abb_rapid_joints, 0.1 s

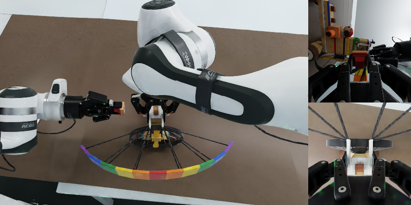R joints 23 7 27 -102 9 99 -137, 310 39 200, -28 -3 -96, -13 99 1, 44. L joints -18 -17 14 -163 -91 99 50, 345 162 177, 10 -99 -6, 13 -4 99, 31. Camera -7 8 859, 49 6 -87, 10 -99 -1
T_ROB_R: MoveAbsJ [23.3,7.3,26.7,-102.4,9.1,99.1,-137.3], vmax, fine, tool0;
T_ROB_R: g_MoveTo 43.5;
T_ROB_L: MoveAbsJ [-18.4,-16.6,13.7,-163.0,-91.1,98.8,49.9], vmax, fine, tool0;
T_ROB_L: g_MoveTo 30.9;

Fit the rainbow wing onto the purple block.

T_ROB_R: MoveAbsJ [23.4,7.3,26.7,-102.3,8.9,99.1,-137.3], vmax, fine, tool0;
T_ROB_R: g_MoveTo 3.6;
T_ROB_L: MoveAbsJ [-21.8,-17.8,10.9,-165.2,-99.0,99.5,58.6], vmax, fine, tool0;
T_ROB_L: g_MoveTo 0.5;
